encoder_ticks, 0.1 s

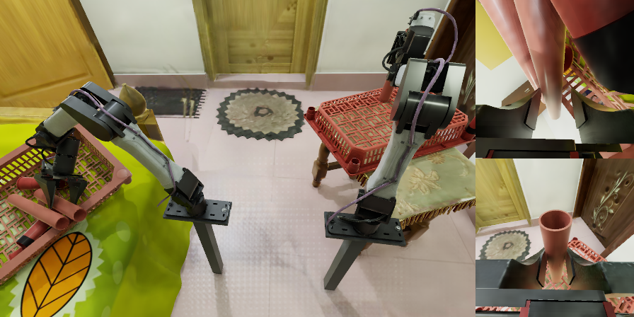R joints -14 98 70 27 0 0, 530 -384 282, 97 -25 -2, -25 -97 0, 33. L joints 81 124 92 -60 -51 19, -78 637 99, -77 11 -63, 54 -42 -73, 57. Camera -406 2 720, 66 16 -73, 16 -98 -7
1885,3168,2844,2359,2052,2051,33,2966,3454,3098,1370,1469,2260,57

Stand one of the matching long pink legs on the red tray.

1884,3171,2823,2375,2042,2050,0,2966,3433,3078,1400,1472,2277,57
